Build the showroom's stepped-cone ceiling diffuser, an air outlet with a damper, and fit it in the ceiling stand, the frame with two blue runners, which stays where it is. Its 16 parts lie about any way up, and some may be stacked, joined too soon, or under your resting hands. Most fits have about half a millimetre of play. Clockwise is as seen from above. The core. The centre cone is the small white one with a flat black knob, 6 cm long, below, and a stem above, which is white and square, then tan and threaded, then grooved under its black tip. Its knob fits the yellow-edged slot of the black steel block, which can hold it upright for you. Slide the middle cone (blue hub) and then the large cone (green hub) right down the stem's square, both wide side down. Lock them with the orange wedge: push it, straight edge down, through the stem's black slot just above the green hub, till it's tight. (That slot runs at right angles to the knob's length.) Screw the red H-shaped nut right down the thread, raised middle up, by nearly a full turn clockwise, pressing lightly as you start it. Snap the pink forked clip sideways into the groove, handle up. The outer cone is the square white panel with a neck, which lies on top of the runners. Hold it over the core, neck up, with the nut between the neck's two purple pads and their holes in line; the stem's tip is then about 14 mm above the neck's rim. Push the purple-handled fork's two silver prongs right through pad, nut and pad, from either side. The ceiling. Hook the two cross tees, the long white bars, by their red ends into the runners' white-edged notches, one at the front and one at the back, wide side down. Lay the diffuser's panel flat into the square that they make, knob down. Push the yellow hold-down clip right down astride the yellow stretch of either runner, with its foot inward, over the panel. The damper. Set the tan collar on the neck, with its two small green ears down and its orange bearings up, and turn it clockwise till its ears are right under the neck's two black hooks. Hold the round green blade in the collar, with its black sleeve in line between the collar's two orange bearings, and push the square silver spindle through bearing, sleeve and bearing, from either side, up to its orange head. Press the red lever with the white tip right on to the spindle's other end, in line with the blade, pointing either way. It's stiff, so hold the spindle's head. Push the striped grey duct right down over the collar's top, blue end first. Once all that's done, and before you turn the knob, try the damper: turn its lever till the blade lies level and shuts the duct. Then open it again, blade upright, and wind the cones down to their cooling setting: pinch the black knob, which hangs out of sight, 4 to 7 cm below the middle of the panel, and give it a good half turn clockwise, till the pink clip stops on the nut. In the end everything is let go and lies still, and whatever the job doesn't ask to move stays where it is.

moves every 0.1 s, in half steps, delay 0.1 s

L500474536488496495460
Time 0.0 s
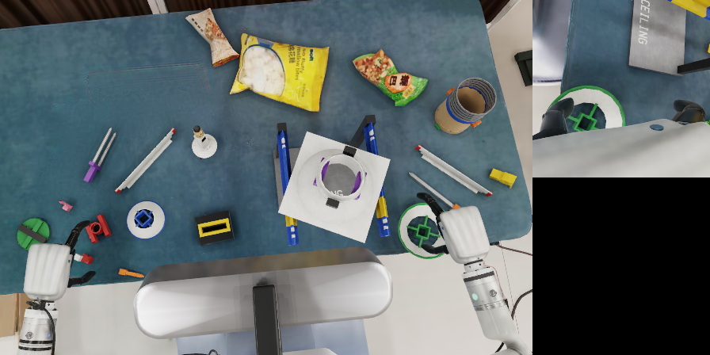C577 R587745282452583529483458589105e627671216 L409743267545581539500456590093e386665196

L503448573477490488460
L503430591475490488460
L503434589473490487476
L508446579479488492490
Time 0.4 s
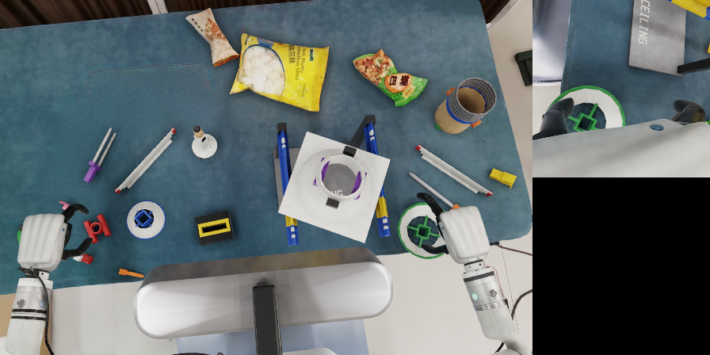C577 R587745282452583529483458589105e627671216 L409733282550582529490472596037e387652203

L513454570484488494500
L518466560487488491500
L522466562491486493500
L528472563493484493500
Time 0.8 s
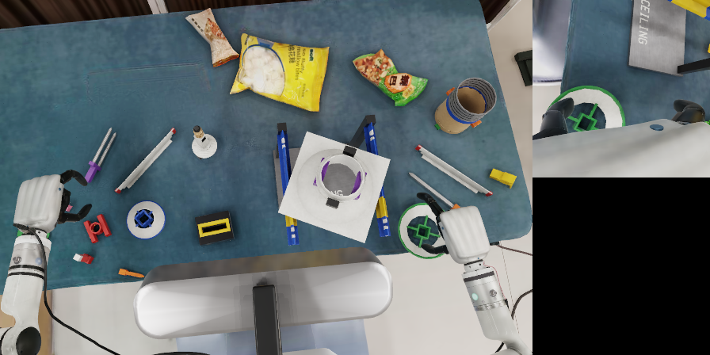C577 R587745282452583529483458589105e627671216 L412725295550582526479482596037e392639212

L534474562495484493500
L538480560497480494500
L546484563499478494500
L550488561499480492500
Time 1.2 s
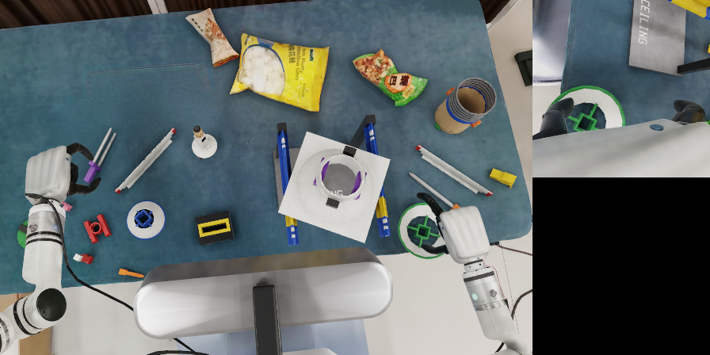C577 R587745282452583529483458589105e627671216 L418721308549582531465486592037e398637224

L553500555501478490500
L555512552503476490500
L556518542503480490500
L557528532503482486500
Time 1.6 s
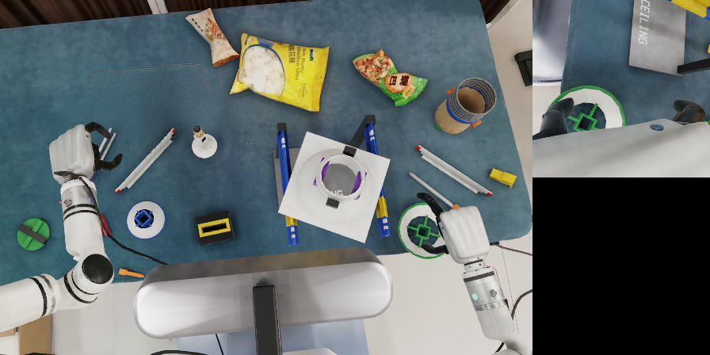C577 R587745282452583529483458589105e627671216 L428722318548578541450487585037e407643237

L556542526506482484500
L556546520504484484500
L555550511504486484500
L553554509508486483500
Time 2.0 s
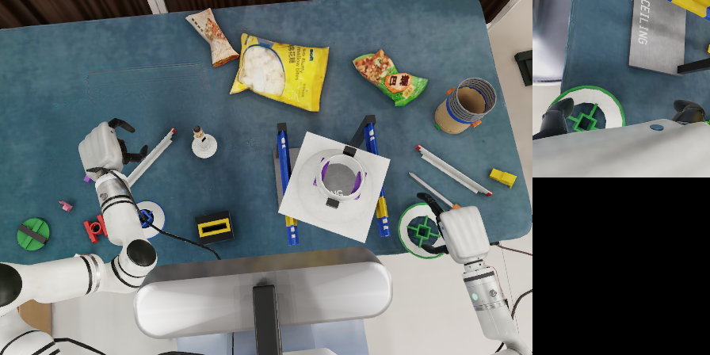C577 R587745282452583529483458589105e627671216 L437729323551570550438489578037e415656246

L554560505506486482500
L556558505506486482500
L556556503506486482500
L552554503506488484500
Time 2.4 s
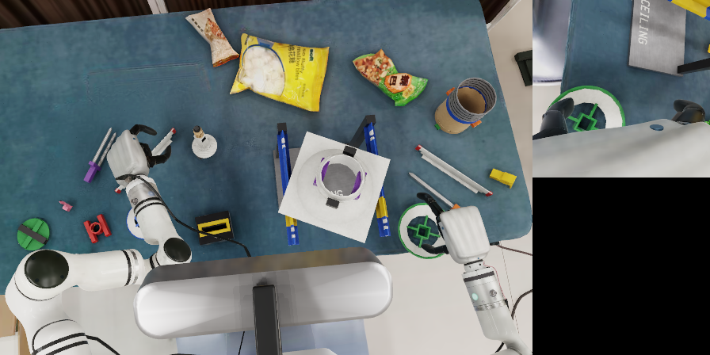C577 R587745282452583529483458589105e627671216 L447740325553561559429494570037e423670250

L536536502503494490500
L528528501503494492500
L526524505505494492500
L528528501503494492500
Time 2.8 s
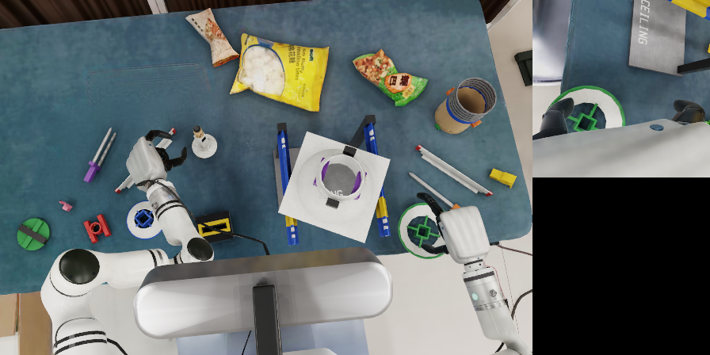C577 R587745282452583529483458589105e627671216 L453747326553556564425496566037e430679251

L524522500503496492500
L520516500503496494500
L516514502
L514512501500498496500
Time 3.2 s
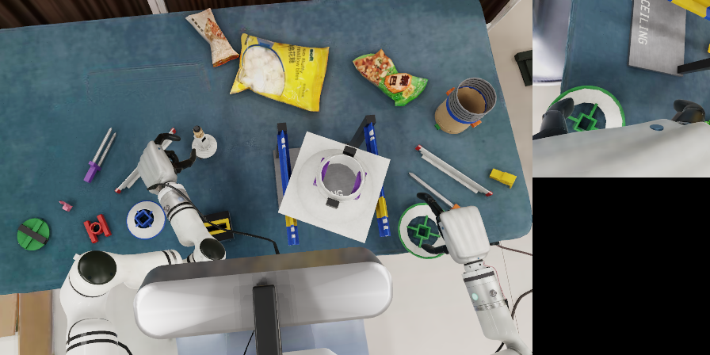C577 R587745282452583529483458589105e627671216 L456750326553553566423498563037e434683250

L512510501503498494500
L514510501
L514512501500498496500
L510508501
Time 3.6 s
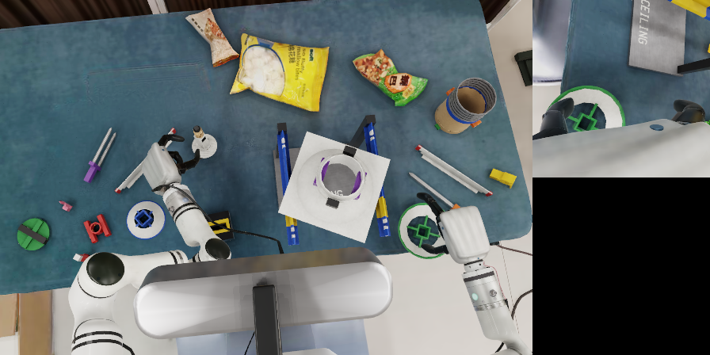C577 R587745282452583529483458589105e627671216 L458752326553550568422499562037e436685250

L506504499
hold
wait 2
L515512514
L525522529500498500500
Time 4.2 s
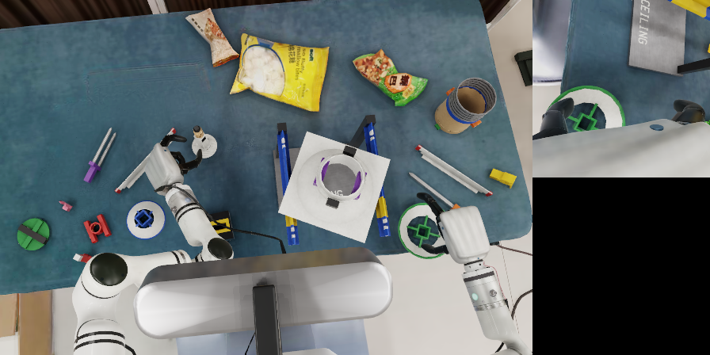C577 R587745282452583529483458589105e627671216 L460754329553550569421500561037e440687250

L529524527
L524520518
L513512511500500500487
L508506505500500500487
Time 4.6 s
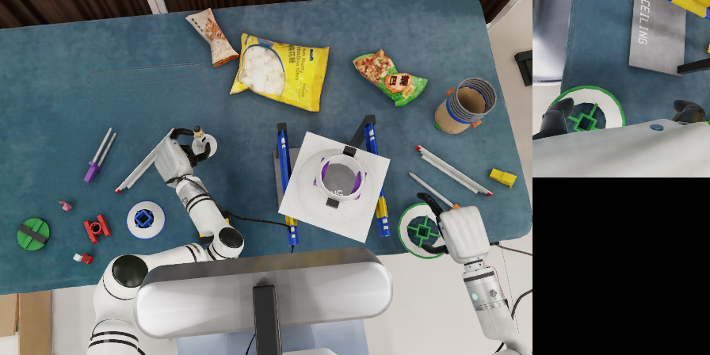C577 R587745282452583529483458589105e627671216 L463757332553550569421500561031e445689249

L504502500500500500473
L502502500500500500479
L500502500500500500486
L500502500498502500486
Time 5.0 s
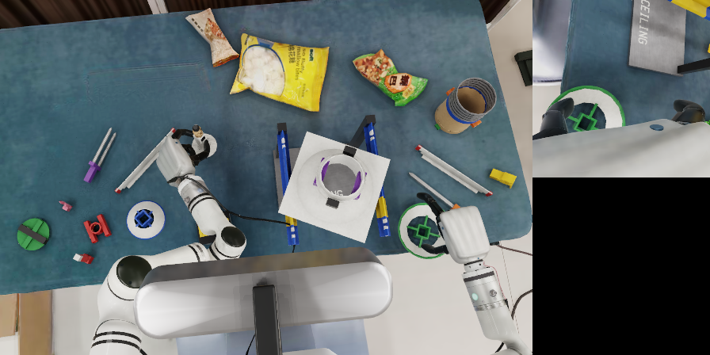C577 R587745282452583529483458589105e627671216 L464757332553550569421499561020e446690249

L500502500498502500486
hold
hold
L498482500
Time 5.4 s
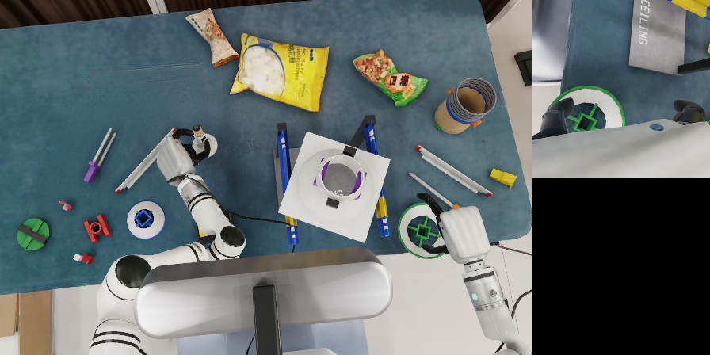C577 R587745282452583529483458589105e627671216 L464757332553550568421500561020e445689250

L498462500
L496446504
L496444504e488458517
L498464504e497472512
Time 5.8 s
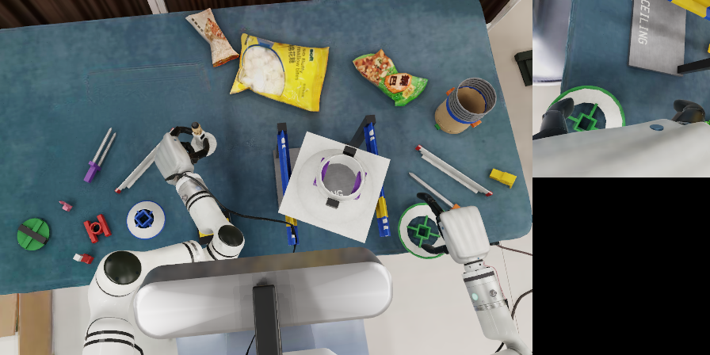C577 R587745282452583529483458589105e627671216 L464749332554550568421501561020e443685251

L496484504
hold
hold
L498498502
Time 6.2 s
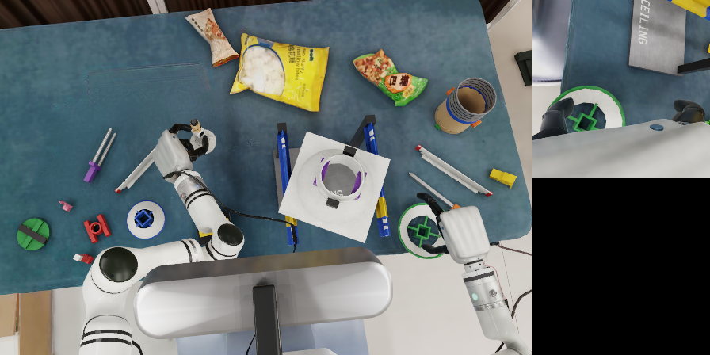C577 R587745282452583529483458589105e627671216 L464747332553550568421500561020e440681252

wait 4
L503490472502510500490
L508482442502522500490
L502480436500524502490
L500480438502522502490
L502482434502524500490
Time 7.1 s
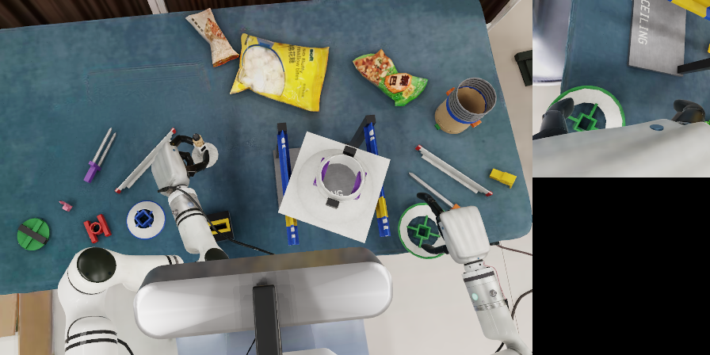C577 R587745282452583529483458589105e627671216 L466744320564550559432499574020e432679251

L502488436500524500490
L502490438502524500490
L505494432502526500490
L504500436500524502490
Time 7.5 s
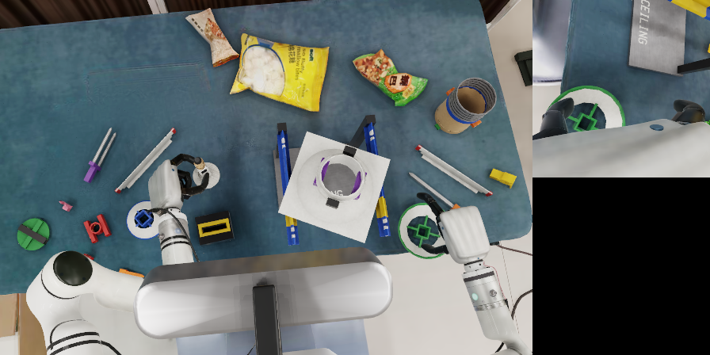C577 R587745282452583529483458589105e627671216 L468742306574549546447499585020e424676249

L504504438502524502490
L506506436502524500490e468510479
L506510438500522500490e468510479
L502506464500512500490
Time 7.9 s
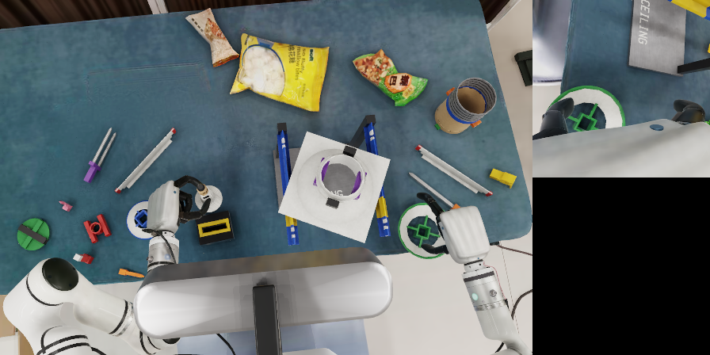C577 R587745282452583529483458589105e627671216 L470743293580550533463498593020e419677247

L501506470500510500490
L503506468500512500490
L503508468500512500490
L502506476500508498490
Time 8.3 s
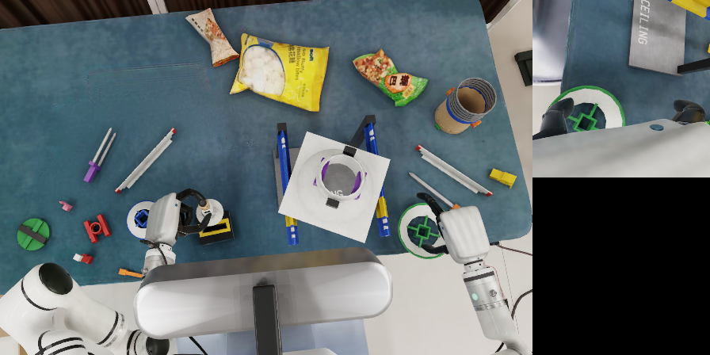C577 R587745282452583529483458589105e627671216 L470745287582550527470497595020e416678245

L502504480500506498490
L502504484500506500490
L502504484
L502504484500504500490
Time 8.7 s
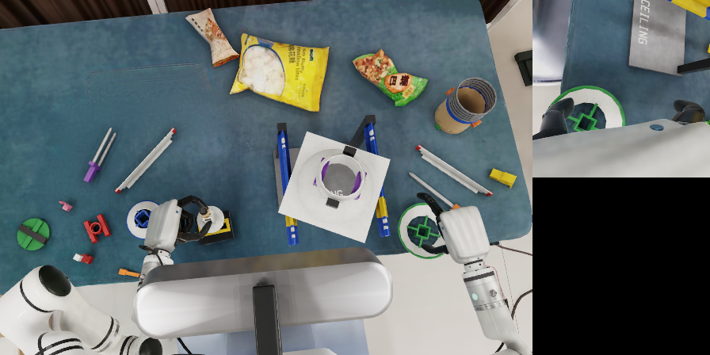C577 R587745282452583529483458589105e627671216 L470746284583550524474497597020e415678244

L504504484500506500490
L503504486
L501502492
L500502496
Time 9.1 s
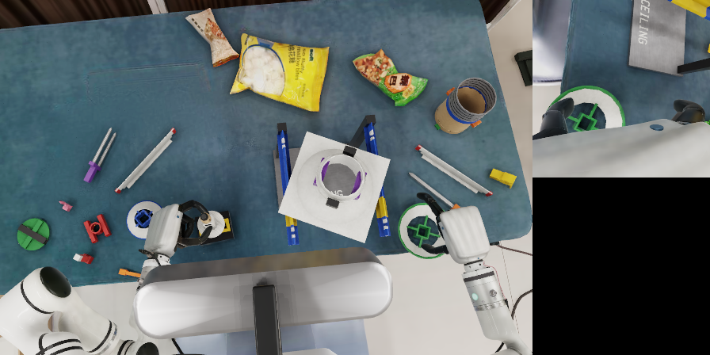C577 R587745282452583529483458589105e627671216 L471746282584550522477497597020e415679243

hold
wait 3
L500504500498502498490
L500508500
L500512500
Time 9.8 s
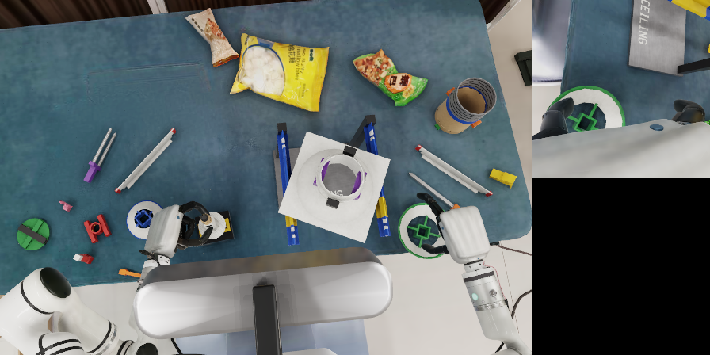C577 R587745282452583529483458589105e627671216 L471747281584550521477498597020e415680243

L500512500
L502512498
L502512500
L502512498
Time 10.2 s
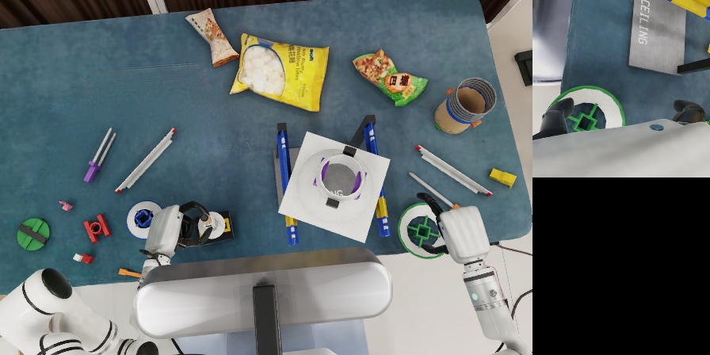C577 R587745282452583529483458589105e627671216 L471749282584550521477497597020e415681243

L500514498
L500512498
L500512500
L500514500
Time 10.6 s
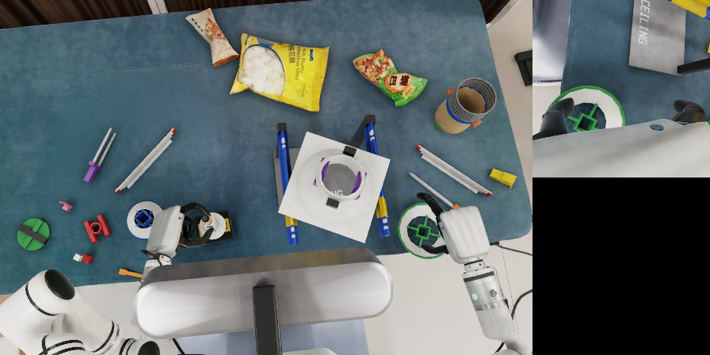C577 R587745282452583529483458589105e627671216 L471752282584550521478498597020e416683242

L500516500
L500510500
L500510498
L500512498
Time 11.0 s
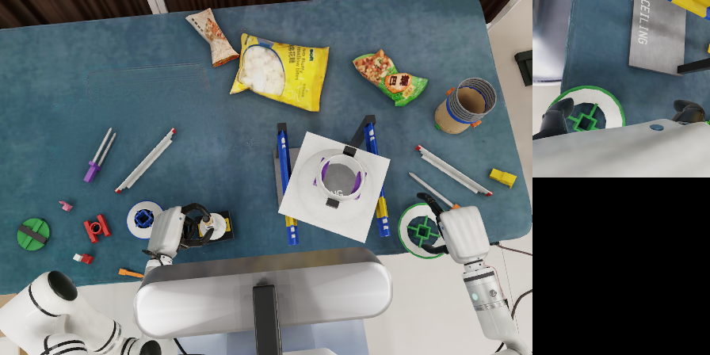C577 R587745282452583529483458589105e627671216 L471754282584550521477498597020e416684242

L500512498
L500512500
L500512500
L500508498
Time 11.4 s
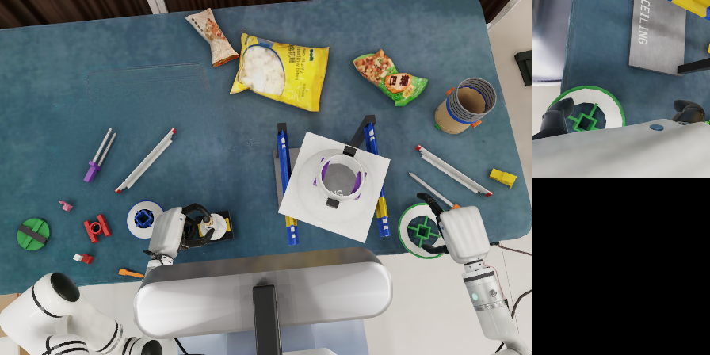C577 R587745282452583529483458589105e627671216 L471756282584550521478498597020e416685241

hold
hold
hold
L500502500500500500514
L500502500500500500505
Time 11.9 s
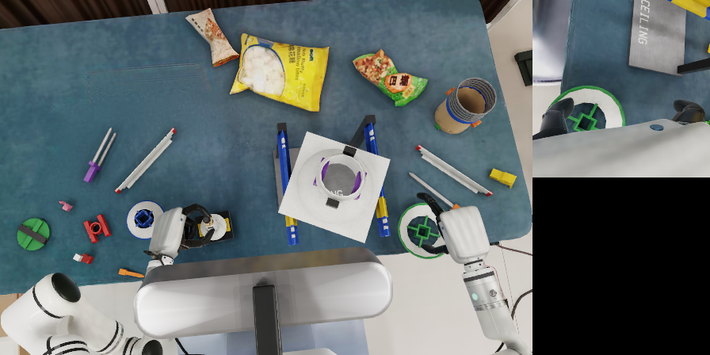C577 R587745282452583529483458589105e627671216 L471756282584550521477497597020e416686241

hold
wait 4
L498498498500500500517
L496498498500500500517
L498496500500498500509
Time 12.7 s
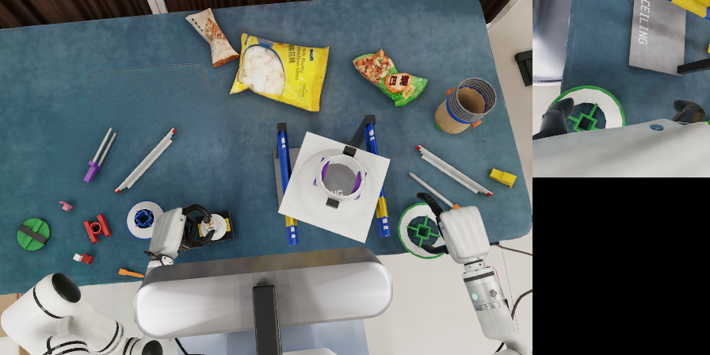C577 R587745282452583529483458589105e627671216 L471756281584549520478498597028e416686241

L498498502500498500505
hold
hold
hold
R507506507486504499460 L476480496500502502512
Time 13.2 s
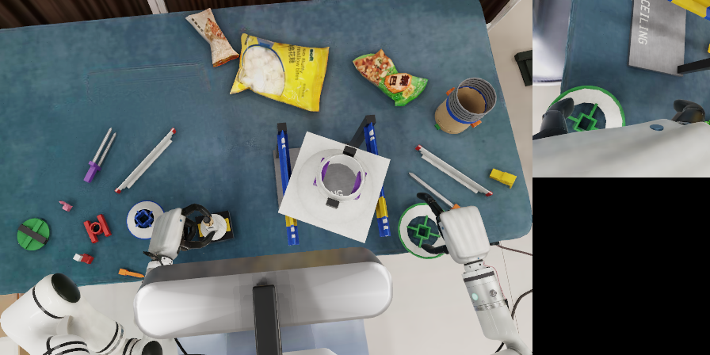C577 R587745282452583529483458589105e627669217 L471756281584550521477498597030e415684241

R515512515472508495460 L453462491502502504512
R513508513478506496460 L458468498503500506508
R509506511480506496460 L476456502505504515500
R511506511476506496470 L486438499506510523500
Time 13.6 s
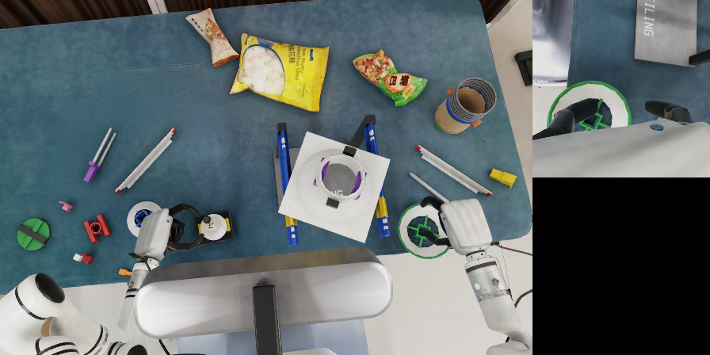C577 R589748284456588516487476596023e626660221 L464748279581556519481495598038e412676242

R513504513478506496495 L483432504510508521500
R513504513476506496500 L478438520508508519500
R511506513474508497500 L473442533506508521500
R511502515478506498500 L468444537508508521500
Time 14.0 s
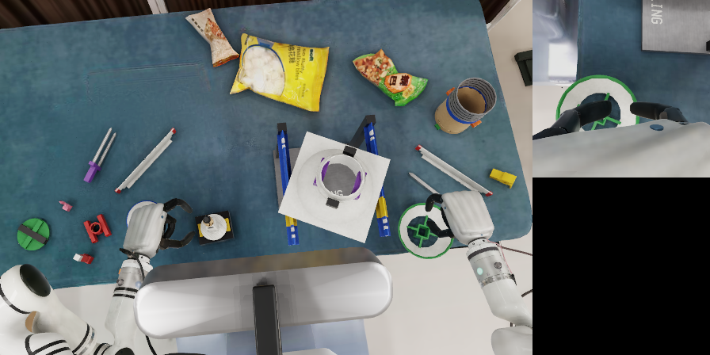C577 R592748286459591504491491599019e624651226 L460737283574564518486489598038e412664244

R511504513478506498500 L468448537508508519500e495412493
R511502513476506496500 L466448541506506519500
R511502513476506496500 L463444545506506519500
R505500509486504497500 L477462530505504513500
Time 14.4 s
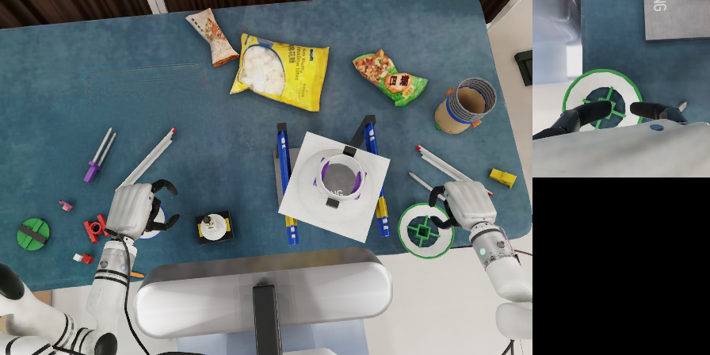C577 R594749289460591491495508600019e620643230 L454727290567573517493484598038e412647243

R507502511484504496500 L474460524507506515500
R509504511478506498500 L470450521506510521500
R513500515476508498500 L463438527508510523500
R515500515472508495500 L468446499508518523500
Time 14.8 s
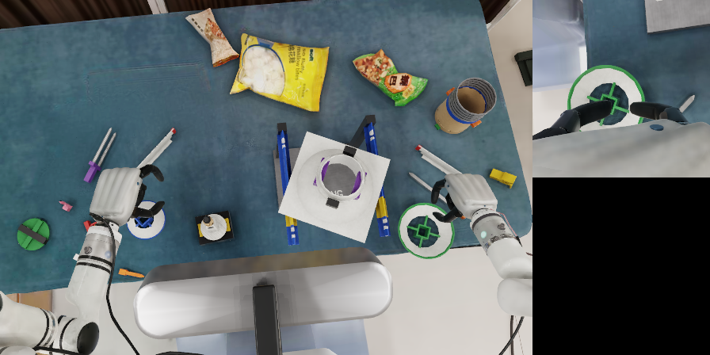C577 R596750291462590480499522598019e615637235 L448719294558580516501480598038e413633238

R516502518466510495500 L466456475508526525500
R516500520464510494500 L480476454506530525500
R514498519464510494500 L493490445504530522500
R514502517462510494500 L497506453500534520500
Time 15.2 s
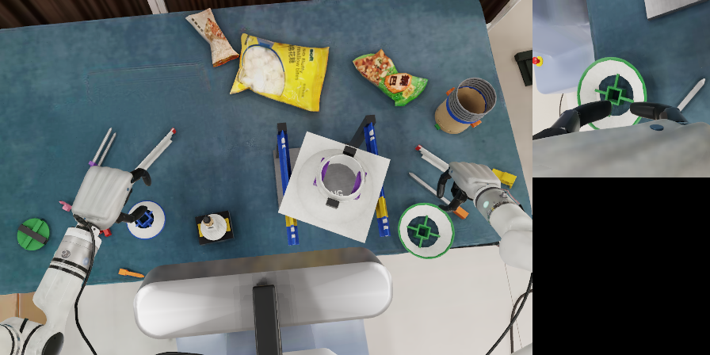C577 R600750295463585461508544589019e608633243 L445713286547588508525478594038e411623230

R512504517462510496500 L489512467500534518500
R513516515462508496500 L469518487500534520500
R513530513462508496500 L456520502500534520500
R507552507468508497500 L453522507504528520500
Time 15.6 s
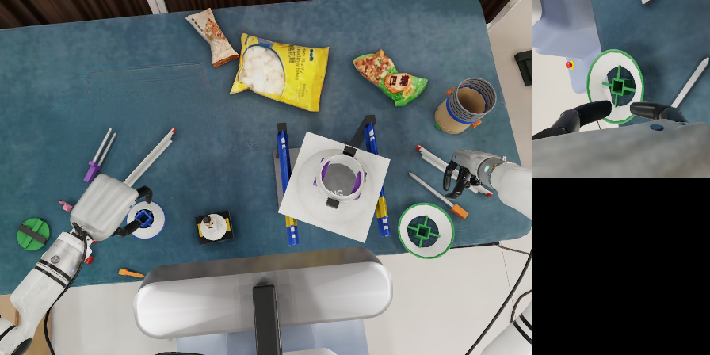C577 R604753300463573443516566574019e600640254 L440716283536593498550483585038e410622228

R504566504474506497500 L466526503504524520500
R504568500478506498500 L476524502502520516500
R500538498488504499500 L476532504508520521500
R496512496 L474542501511520527500
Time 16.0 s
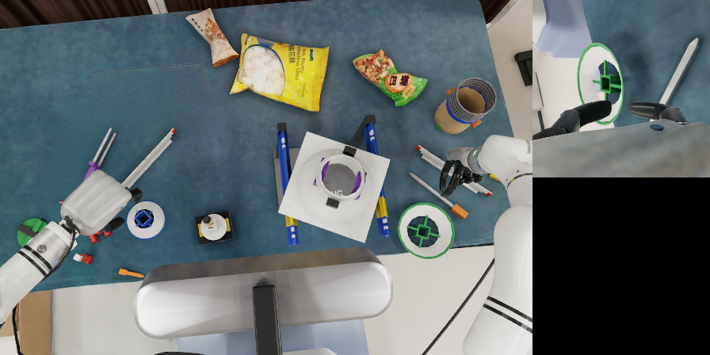C577 R605764300462565435520575563019e596654261 L433722284520598498564488576038e409626230

L480552498513516527500
L486556499517512530500
L496560498519506528500
L505560494520502524500e475556510
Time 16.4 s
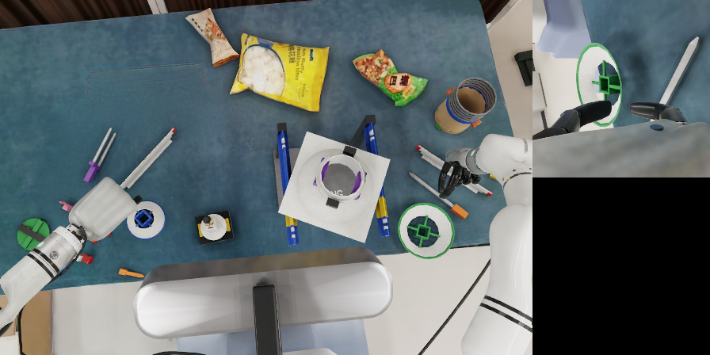C577 R605764301462565435520575563019e596656262 L429733284497599511574495568038e407634233

L509562491522498522500e471570507
L511562491522494524500
L515564491522494522500
L515562491522496520500
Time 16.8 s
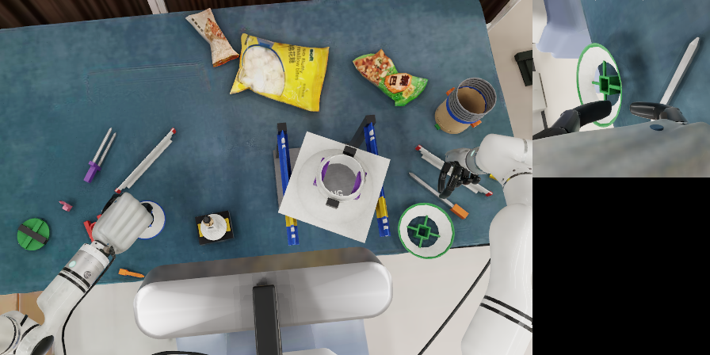C577 R605764301462565435520575563019e595656262 L430744284476593529574498568038e403650235

L513564489524496520500
L513564493524496522500
L513542493513496511500
L513534493511498509500
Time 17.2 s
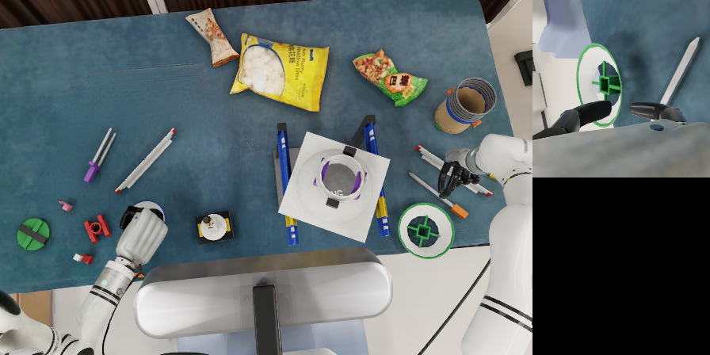C577 R605764301462565435520575563019e595656262 L431756283462583541572499569039e403671235

L504532500517498516500
L509540495515498514500
L508522497509498507500
L506518497507498507500
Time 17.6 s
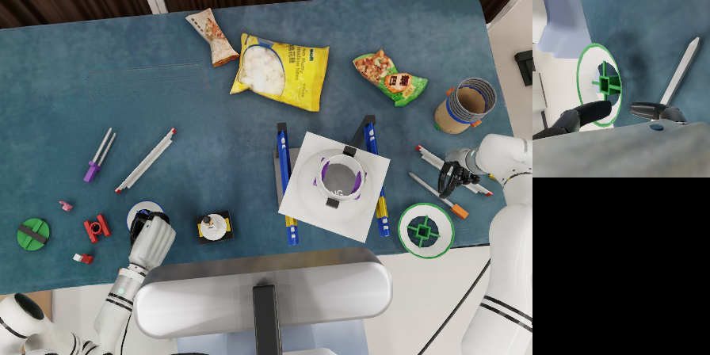C577 R605764301462565435520575563019e595656262 L432762282454575548572500569039e405683233

L502516500509498509500
L504520498507500507500
L504514500507500507500
L502512500507500507500
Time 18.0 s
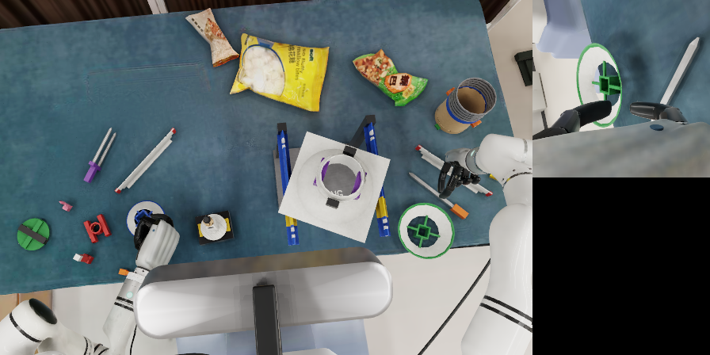C577 R605764301462565435520575563019e595656262 L432765283449569552572500570039e407690230

L502514498506498505500
L502514498505498507500
L502510500506500505500
L502504500
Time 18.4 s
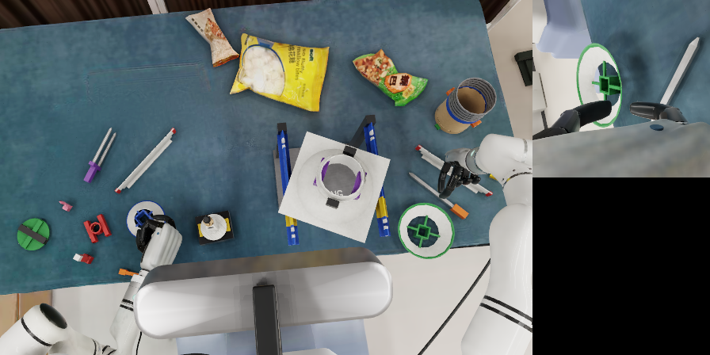C577 R605764301462565435520575563019e595656262 L432768282446565554571500570039e409694229

hold
hold
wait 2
L489514513
L476528524
